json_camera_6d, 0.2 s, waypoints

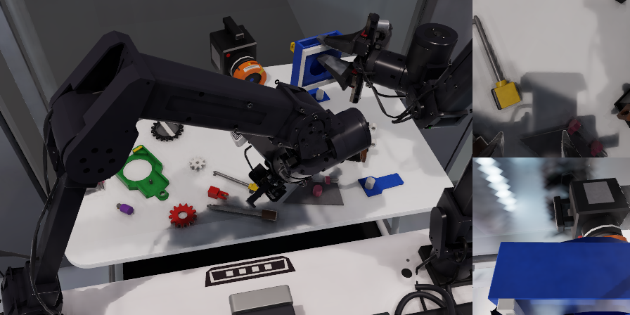R 152 -191 818, -85 -38 38, 0 71 70, 27. L 71 21 786, -13 13 98, 72 -67 18, 42. Camera 698, 0 -65 -76
{"right": {"position": [0.152, -0.191, 0.818], "rotation": [0.533, -0.594, 0.602, -0.003, 0.710, 0.704], "gripper": 0.027}, "left": {"position": [0.071, 0.021, 0.786], "rotation": [-0.682, -0.731, 0.007, 0.720, -0.670, 0.179], "gripper": 0.042}}

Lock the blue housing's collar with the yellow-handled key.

{"right": {"position": [0.157, -0.203, 0.816], "rotation": [0.570, -0.621, 0.538, -0.007, 0.651, 0.759], "gripper": 0.015}, "left": {"position": [0.061, 0.031, 0.799], "rotation": [-0.704, -0.707, -0.069, 0.644, -0.676, 0.358], "gripper": 0.041}}
